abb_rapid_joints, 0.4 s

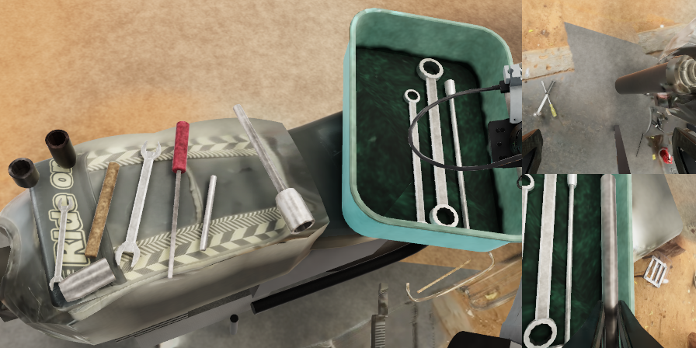R joints -34 92 106 -66 13 -27, 308 -562 186, 38 -53 -76, -29 -85 44, 12. L joints 13 78 98 -83 5 12, 280 358 168, 46 1 -89, -1 -100 -1, 98. Camera 60 -7 752, 42 -24 -88, -26 -96 13
T_ROB_R: MoveAbsJ [-34.2,91.5,106.2,-66.0,12.8,-27.3], vmax, fine, tool0;
T_ROB_R: g_MoveTo 12.3;
T_ROB_L: MoveAbsJ [12.8,77.9,98.2,-83.2,5.4,12.5], vmax, fine, tool0;
T_ROB_L: g_MoveTo 98.2;

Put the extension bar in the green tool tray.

T_ROB_R: MoveAbsJ [-36.7,90.3,88.0,-49.8,15.7,-30.0], vmax, fine, tool0;
T_ROB_R: g_MoveTo 0.0;
